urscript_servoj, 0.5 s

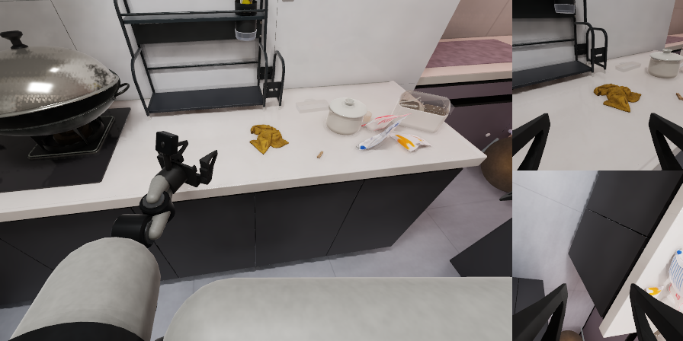R joints -16 140 -43 -123 -24 -36 4, 307 -438 185, 36 20 -91, 75 52 41, 55. L joints 32 30 17 -139 27 12 -23, 515 205 158, 90 -43 0, -43 -90 0, 90. Torso joints 635. Base. Camera 62 58 550, 69 0 -72, 0 -100 0
servoj([-0.2804, 2.4375, -0.7451, -2.1468, -0.4135, -0.6324, 0.0737]) # right
rq_move(98) # right
servoj([0.5502, 0.5278, 0.2910, -2.4251, 0.4690, 0.2104, -0.4053]) # left
rq_move(1) # left
set_torso([0.635])
set_base([0.000, 0.000, 0.0000])

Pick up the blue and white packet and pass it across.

rq_move(99) # right
rq_move(2) # left
set_base([0.025, -0.003, 0.0123])
